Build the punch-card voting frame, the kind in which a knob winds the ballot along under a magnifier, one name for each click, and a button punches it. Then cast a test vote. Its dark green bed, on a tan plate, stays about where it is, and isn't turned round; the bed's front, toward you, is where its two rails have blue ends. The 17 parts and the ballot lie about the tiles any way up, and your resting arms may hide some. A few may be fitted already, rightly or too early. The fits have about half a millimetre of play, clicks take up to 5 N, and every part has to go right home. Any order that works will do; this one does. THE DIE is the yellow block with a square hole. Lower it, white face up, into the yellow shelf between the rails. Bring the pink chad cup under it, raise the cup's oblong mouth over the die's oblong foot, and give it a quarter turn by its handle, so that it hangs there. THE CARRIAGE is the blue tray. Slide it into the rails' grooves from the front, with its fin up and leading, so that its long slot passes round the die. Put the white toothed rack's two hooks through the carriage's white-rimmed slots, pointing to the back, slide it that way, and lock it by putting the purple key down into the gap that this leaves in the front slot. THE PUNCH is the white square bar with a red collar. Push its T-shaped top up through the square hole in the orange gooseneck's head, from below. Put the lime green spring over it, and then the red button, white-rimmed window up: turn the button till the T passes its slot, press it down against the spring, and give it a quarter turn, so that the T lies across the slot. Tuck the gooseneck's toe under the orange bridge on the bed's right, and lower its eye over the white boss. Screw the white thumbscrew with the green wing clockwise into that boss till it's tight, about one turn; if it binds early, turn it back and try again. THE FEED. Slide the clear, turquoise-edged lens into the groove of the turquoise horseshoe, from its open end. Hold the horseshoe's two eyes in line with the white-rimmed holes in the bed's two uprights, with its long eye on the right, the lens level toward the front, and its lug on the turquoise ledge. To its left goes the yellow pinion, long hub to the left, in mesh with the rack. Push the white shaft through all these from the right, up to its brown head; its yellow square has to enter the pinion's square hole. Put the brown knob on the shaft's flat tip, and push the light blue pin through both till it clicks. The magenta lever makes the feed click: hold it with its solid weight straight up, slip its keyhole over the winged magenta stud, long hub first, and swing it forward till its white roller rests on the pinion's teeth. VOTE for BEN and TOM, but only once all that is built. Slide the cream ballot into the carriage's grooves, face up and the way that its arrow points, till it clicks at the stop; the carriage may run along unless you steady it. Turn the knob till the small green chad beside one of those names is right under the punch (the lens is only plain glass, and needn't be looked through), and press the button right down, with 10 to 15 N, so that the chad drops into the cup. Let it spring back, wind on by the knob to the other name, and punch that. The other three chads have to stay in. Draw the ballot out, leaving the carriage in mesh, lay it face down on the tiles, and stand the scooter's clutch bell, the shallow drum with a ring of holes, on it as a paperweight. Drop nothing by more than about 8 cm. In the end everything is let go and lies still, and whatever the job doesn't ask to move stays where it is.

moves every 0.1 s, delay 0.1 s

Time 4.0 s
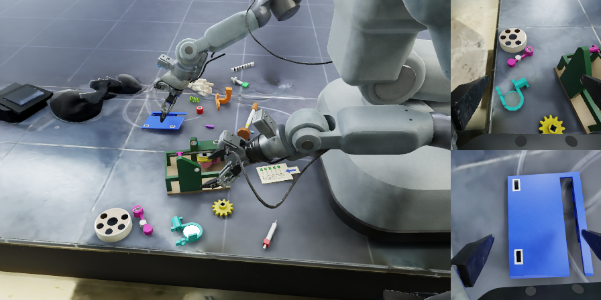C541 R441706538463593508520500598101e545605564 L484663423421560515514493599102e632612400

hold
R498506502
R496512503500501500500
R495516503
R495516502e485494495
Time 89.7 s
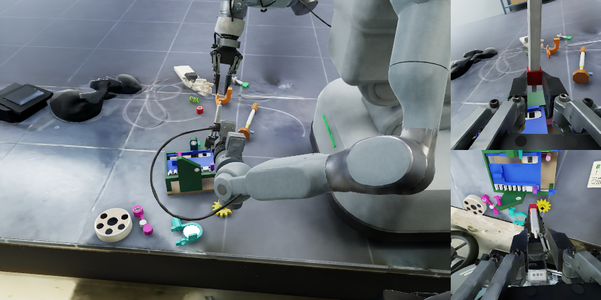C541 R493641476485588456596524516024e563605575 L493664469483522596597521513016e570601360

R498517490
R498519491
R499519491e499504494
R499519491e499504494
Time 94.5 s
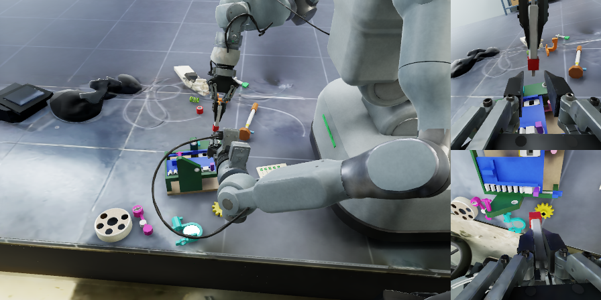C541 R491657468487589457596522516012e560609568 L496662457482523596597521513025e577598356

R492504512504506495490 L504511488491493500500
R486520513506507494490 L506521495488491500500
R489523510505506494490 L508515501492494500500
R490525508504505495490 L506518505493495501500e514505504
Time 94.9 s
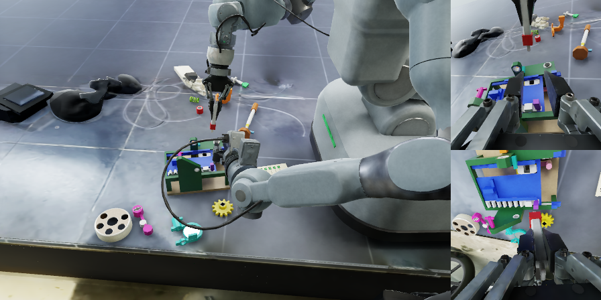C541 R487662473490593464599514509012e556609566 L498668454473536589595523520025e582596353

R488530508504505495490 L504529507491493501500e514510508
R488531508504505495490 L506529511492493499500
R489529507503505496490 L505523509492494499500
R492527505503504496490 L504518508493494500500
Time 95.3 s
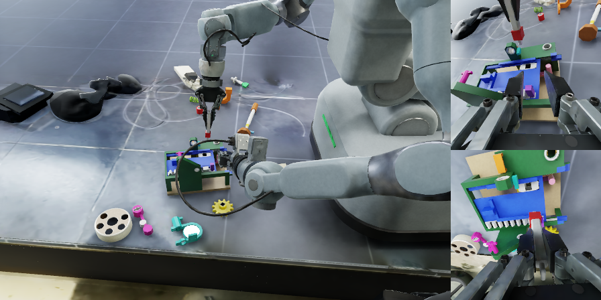C541 R481675476494595470600507502012e553610561 L498681457463549579592527527025e587598355

R494524504503503496490 L505515507494495500500
R494518503503503497490 L505512506495497500500
R496515503502502498490 L502509504496497500500
R498512501501502498490 L502506503497497500500
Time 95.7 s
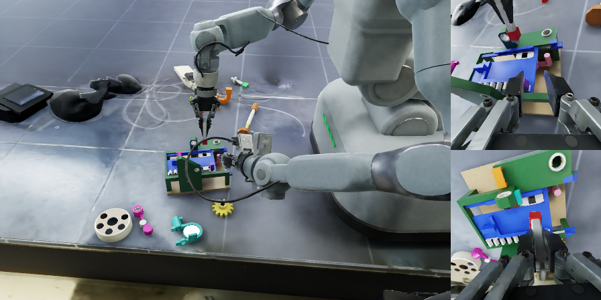C541 R479681477496596473600504499012e552611558 L499685459459554573591529529025e588600356

R499510500 L502504503498498500500
R499508500501501499490 L502502502498499500500
R500508500 L501502501498499500500
R500508499501501499490 L501502501498498500500
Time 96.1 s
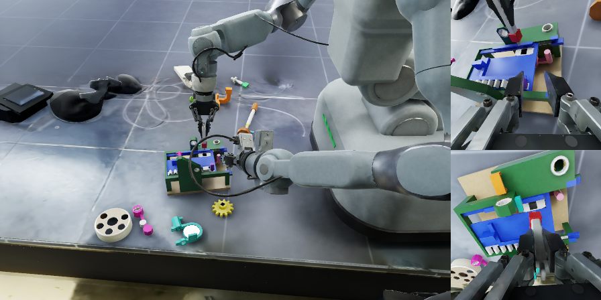C541 R479684477497596474600502497012e551612557 L500686460457556571590530530025e589600357

R500509499501501498490 L501503501498498500500
R500507500 L502502502
R500503500
hold
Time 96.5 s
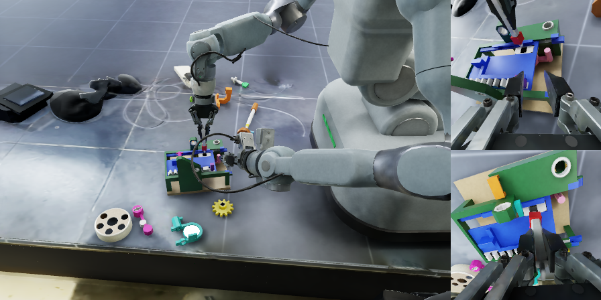C541 R479687477499597475600500496012e551612555 L500687461456557569590531531025e590601358

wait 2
R500503499501500500490
R500505499
R500506499501501501490
R500507500
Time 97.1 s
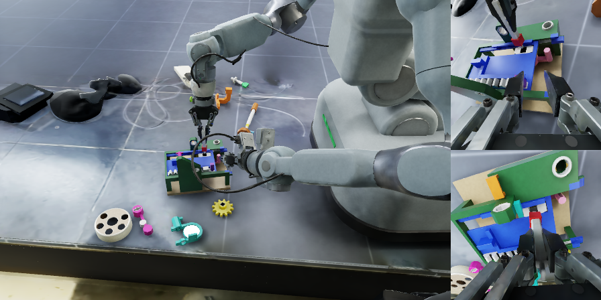C541 R478688477497597476600501495012e551612555 L500687461456557569590531531025e590601358

R502508499
R501508500
R501508500
R502509500
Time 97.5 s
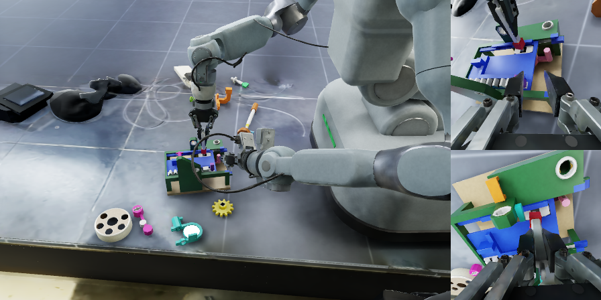C541 R478691477497597476600502495012e551613554 L500687461456558569590531531025e590601358

R502507500
R501505500
R500502500
hold
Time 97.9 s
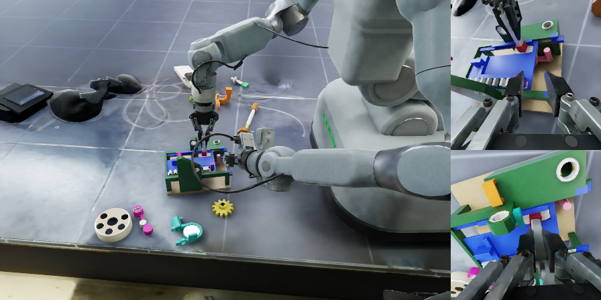C541 R478693477497597476600502495012e552614553 L500687461456558569590531531025e590601358

Re501502496
Re501502496
R502501499
hold
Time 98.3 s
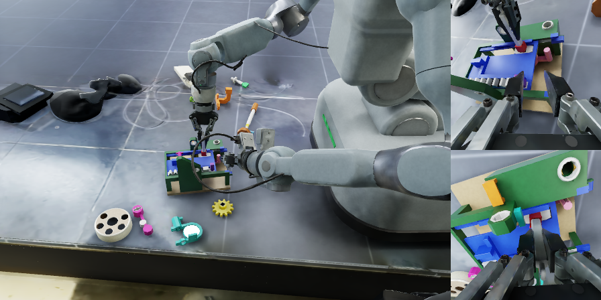C541 R478693477497597476600502495012e552614553 L500687461456558569590531531025e590601358

hold
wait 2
R501501500501500499514
R501501500501500499509
R500501500500500500507
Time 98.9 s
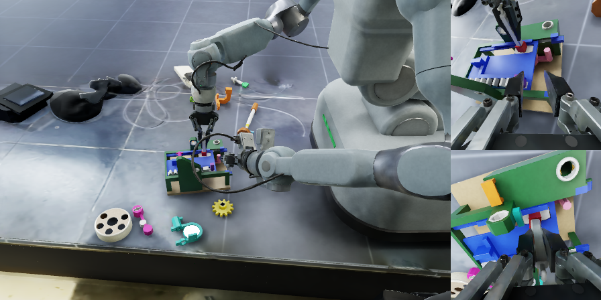C541 R479694477499597477600500495020e552614552 L500687461456558569590531531025e590601358

R497498501
R498498500
R498498500
R499494501
R499489502
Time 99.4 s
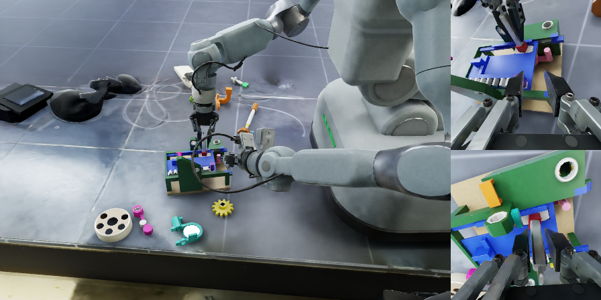C541 R479692477498597476600501495020e552613554 L500687461456558569590531531025e590601358

R498479505
R498470507
R497479504
R498492501
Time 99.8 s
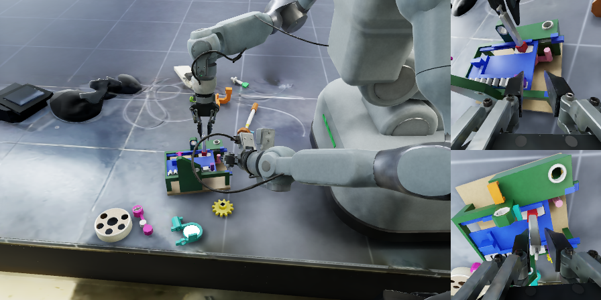C541 R478684479498597476600501495020e551612556 L500687461456558569590531531025e590601358

R501499500
hold
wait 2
R501495506503500500500
R502490512506499501500
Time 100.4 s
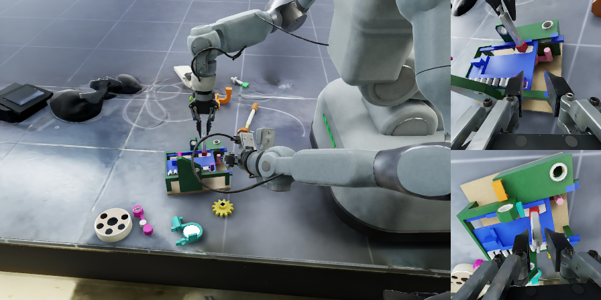C541 R479684480498598478600501495020e550611558 L500687461456558569590531531025e590601358

R501491522508498502500
R503496531510497502500
R504499533510498502500
R505500531508498502500
